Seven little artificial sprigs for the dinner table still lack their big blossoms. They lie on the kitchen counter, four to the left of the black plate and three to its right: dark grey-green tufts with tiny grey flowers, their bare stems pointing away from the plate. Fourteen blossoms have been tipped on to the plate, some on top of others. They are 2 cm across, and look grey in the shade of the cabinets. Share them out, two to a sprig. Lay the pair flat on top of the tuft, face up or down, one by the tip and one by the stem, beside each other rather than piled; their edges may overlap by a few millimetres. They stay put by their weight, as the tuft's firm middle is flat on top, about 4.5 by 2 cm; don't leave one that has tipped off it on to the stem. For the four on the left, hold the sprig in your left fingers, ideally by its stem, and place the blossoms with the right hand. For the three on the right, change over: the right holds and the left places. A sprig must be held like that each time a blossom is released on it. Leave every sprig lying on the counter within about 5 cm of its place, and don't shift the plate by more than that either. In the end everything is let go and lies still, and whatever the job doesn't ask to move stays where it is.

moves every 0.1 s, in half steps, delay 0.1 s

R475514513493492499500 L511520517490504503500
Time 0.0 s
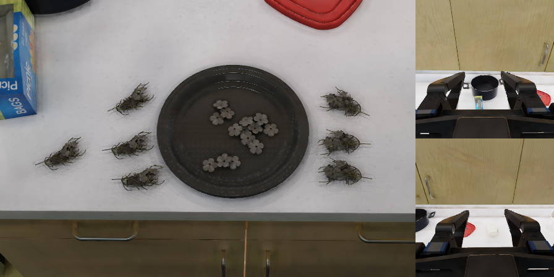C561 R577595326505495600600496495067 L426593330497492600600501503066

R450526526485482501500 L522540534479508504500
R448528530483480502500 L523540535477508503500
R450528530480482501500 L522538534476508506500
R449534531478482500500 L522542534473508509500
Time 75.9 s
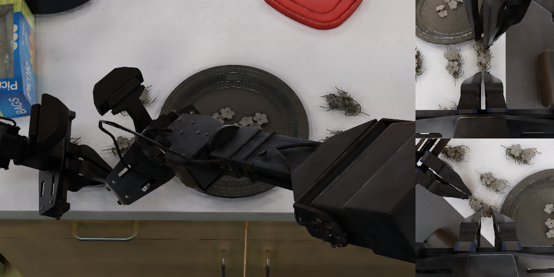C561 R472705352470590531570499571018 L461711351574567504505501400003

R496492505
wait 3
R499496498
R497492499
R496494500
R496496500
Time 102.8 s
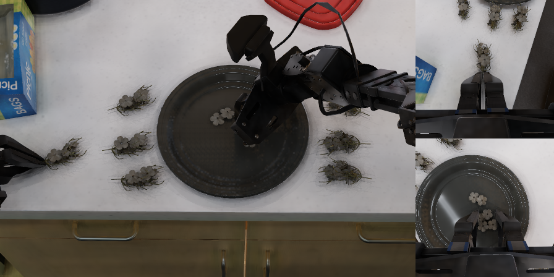C561 R506708378456584533557498582029 L433711359569567529538501407003

R504522495
R507524496
R507518496
R504510498
R504510495
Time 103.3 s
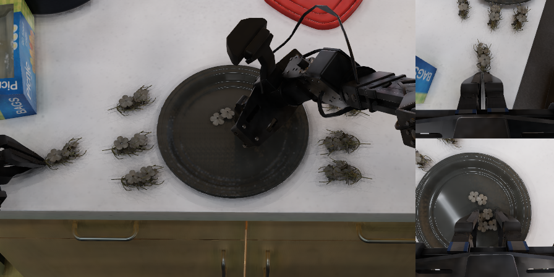C561 R506710378456584532557498582029 L433711359569567529538501407003

R504510495
R503512494497498499483
R503506496498498501483
R504508495499500498491
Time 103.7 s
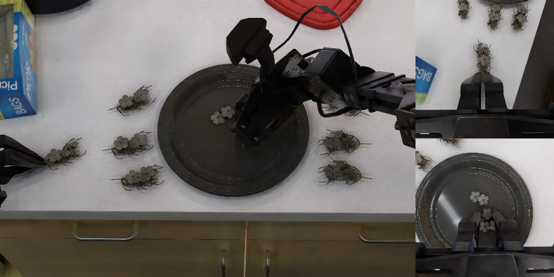C561 R506710378456584532556499583018 L433711359569567529538501407003

R505508497497500499494
R505508497497500499494
R505508497497500499494
R503480510503502501504
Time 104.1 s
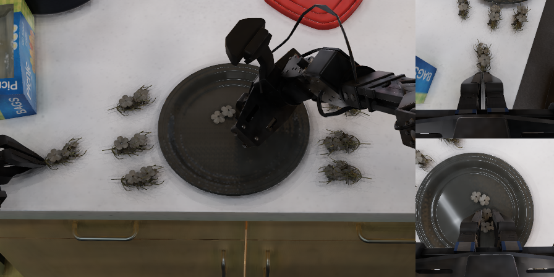C561 R506710378456584531556498583018 L433711359569567529538501407003

R494450523509502504500
R468432517510500506500
R440416506510498506500
R419424493507496505500
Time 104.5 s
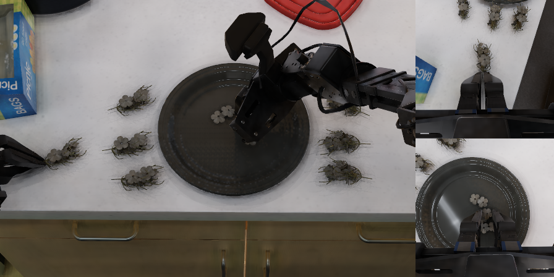C561 R504705379455583534557497582018 L433711359569567529538501407003

R401442479505492506500
R404450485505492506500
R407452490505494506500
R409458489504496507500
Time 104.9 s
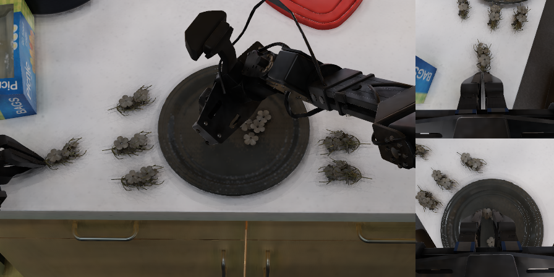C561 R489701375453582533554498584018 L433711359569567529538501407003

R409464486503496505500
R409476482503496505500
R408482480503496505500
R408484480503496505500
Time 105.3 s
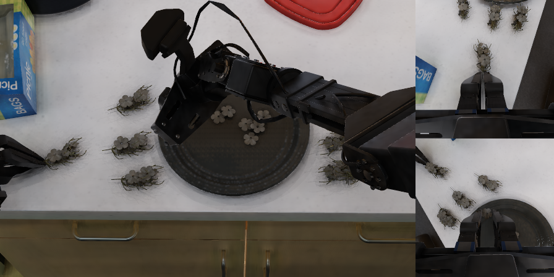C561 R476698372450581532553498585018 L433711359569567529538501407003

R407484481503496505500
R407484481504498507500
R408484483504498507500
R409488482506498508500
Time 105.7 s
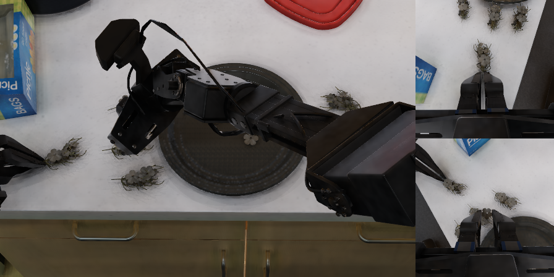C561 R461698369448579533552499585017 L433711359569567529538501407003

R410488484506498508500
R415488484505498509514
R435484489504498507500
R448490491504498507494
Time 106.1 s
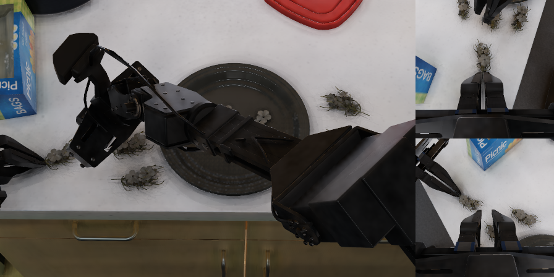C561 R449699366445577533552500586025 L433711359569567529538501407003

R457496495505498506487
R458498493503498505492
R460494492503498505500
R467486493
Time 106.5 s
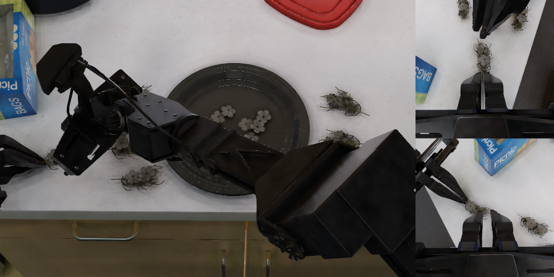C561 R444701365444576534551499586013 L433711359569567529538501407003

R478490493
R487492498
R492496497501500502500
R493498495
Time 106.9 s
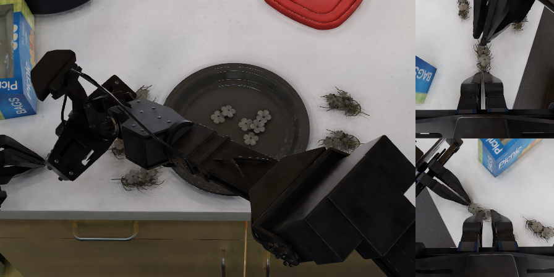C561 R443703364444575534551499586013 L433711359569567529538501407003

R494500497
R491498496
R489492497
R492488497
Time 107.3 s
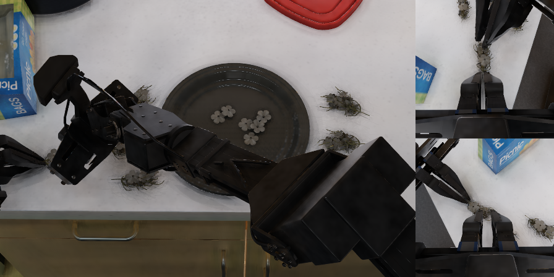C561 R443705364444576533551499586013 L433711359569567529538501407003

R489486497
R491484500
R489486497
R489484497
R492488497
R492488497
